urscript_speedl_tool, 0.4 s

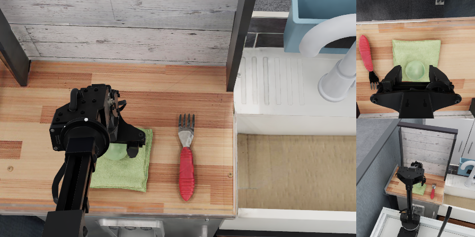R -94 698 203, -1 100 -3, -100 -1 6, 48. Camera 904, 0 94 33, 100 0 0

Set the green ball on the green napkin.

speedl(in_tool([-0.076, 0.021, -0.084, 0.00, -0.01, 0.00]), a=5)
rq_move(0)
